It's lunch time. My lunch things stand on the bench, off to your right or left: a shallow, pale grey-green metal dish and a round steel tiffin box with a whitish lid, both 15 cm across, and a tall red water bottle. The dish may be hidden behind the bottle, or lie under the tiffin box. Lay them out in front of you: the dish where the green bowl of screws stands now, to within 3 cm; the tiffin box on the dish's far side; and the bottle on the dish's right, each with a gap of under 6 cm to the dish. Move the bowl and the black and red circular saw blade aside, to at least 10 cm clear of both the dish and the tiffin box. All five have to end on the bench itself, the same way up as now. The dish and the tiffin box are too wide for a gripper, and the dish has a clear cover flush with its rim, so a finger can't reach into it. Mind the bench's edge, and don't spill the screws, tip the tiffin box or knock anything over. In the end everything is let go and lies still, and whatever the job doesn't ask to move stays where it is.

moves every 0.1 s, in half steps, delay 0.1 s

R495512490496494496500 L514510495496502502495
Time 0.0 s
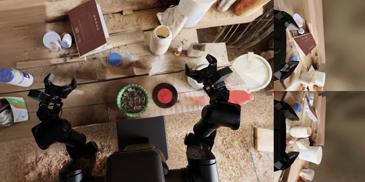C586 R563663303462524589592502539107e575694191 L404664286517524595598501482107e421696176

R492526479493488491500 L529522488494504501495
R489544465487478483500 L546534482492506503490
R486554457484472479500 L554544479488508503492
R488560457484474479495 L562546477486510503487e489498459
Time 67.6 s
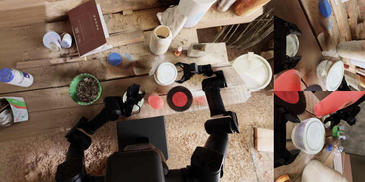C586 R551731294414550496495500600097e595675217 L493734269522578558593500464080e415690194

L500504496
L500504496
L500504496
L500504496
L500504496
L500504496
L500504496
L500504496
L500504496
L500504496
L500504496
R494500499 L503498506
R488500497 L507494515
R478500494 L507464517
R475502492 L503432516
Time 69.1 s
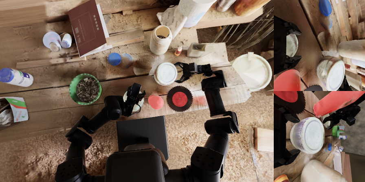C586 R549731294414550497496499600097e595675216 L493733269522580556593501463080e416690196

R474502494 L502420520
R468504493 L478434522506500497500
R462502495 L454444524508500495500
R460502493 L444454523508498497500
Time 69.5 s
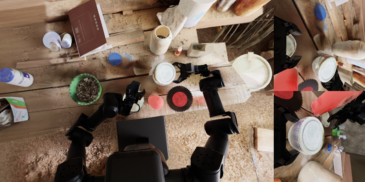C586 R544731294414551497496499600098e594676215 L490721272524578557593499463080e414688198

R460502495498498504500 L440466523510498497500
R458502494 L434478522510500497500
R456502496 L424484522510498499500
R456500498 L424482520510498497500e447480467
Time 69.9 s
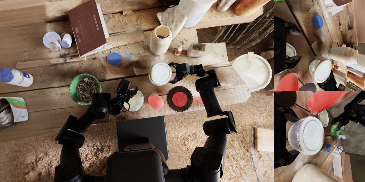C586 R537731294413550496496500600098e593678215 L477717276525574562593500463080e403684194

R456500496 L424482520510498497500e447478463
R454500496 L424484520510498497500
R454498496500498504500 L426484520510498497500
R456500496 L424484520510498499500
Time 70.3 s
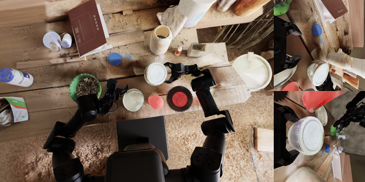C586 R530731294413549496496500600098e591679215 L463714279528570566593499463080e392678188

R456500496 L424484520510498499500
R456498498 L424484520510498497500
R454498498 L424486518510498497500
R456498498 L424486518510498499500
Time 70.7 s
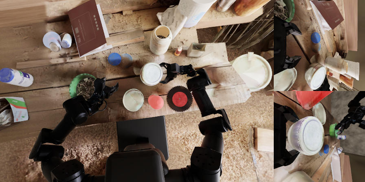C586 R523732294413549496496500600099e588680216 L449712282529564571593499463080e383671181

R456498498500498504500 L424484518510498499514e471468465
R456496498 L424482518510498499500e475470466
R456498498 L426482518508498497496
R456498498 L430468516510498497493
